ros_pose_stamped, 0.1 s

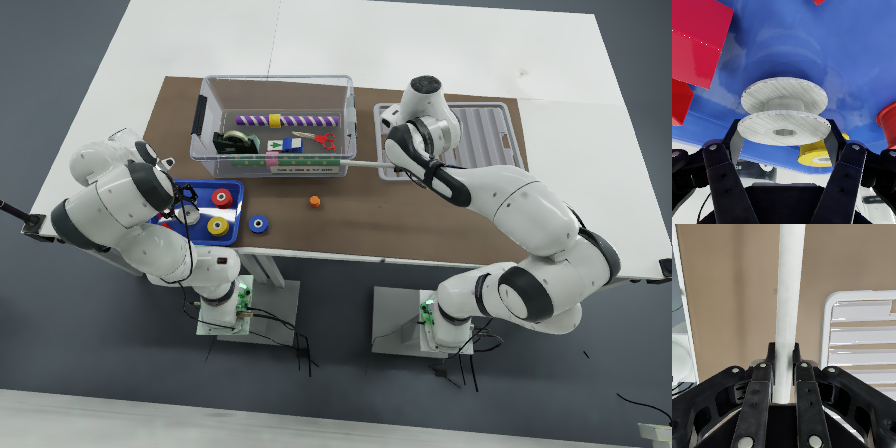R 366 -167 251, -1 0 -100, 100 7 -1, 17. L 236 554 37, -40 -42 -81, 73 -68 -1, 70. Camera -240 -4 1171, 39 2 -92, 7 -100 1
right_pose: {position: {x: 0.3664, y: -0.1671, z: 0.2510}, orientation: {x: -0.683, y: -0.730, z: 0.001, w: 0.004}}
right_gripper: {position: 0.0166}
left_pose: {position: {x: 0.2357, y: 0.5536, z: 0.0366}, orientation: {x: 0.872, y: 0.384, z: -0.282, w: 0.117}}
left_gripper: {position: 0.0696}

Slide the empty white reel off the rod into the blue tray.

right_pose: {position: {x: 0.3665, y: -0.1672, z: 0.2511}, orientation: {x: -0.683, y: -0.730, z: 0.001, w: 0.004}}
right_gripper: {position: 0.0004}
left_pose: {position: {x: 0.2424, y: 0.5555, z: 0.0264}, orientation: {x: 0.867, y: 0.396, z: -0.280, w: 0.118}}
left_gripper: {position: 0.0300}
